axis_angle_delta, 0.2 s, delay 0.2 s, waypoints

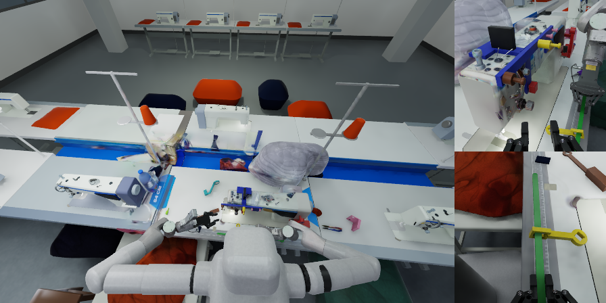R 227 -64 61, 8 80 -59, 100 -10 1, 10. L 295 142 207, 31 -93 -21, -95 -31 1, 26. Camera -42 72 1210, 64 0 -77, -1 -100 -1

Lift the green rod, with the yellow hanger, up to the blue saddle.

right position: 0.2 0.1 5.8; rotation: -0.07 -1.00 0.07 0.7; gripper: 0.0
left position: 0.0 0.0 0.0; rotation: -0.79 0.62 0.01 0.5; gripper: 2.7
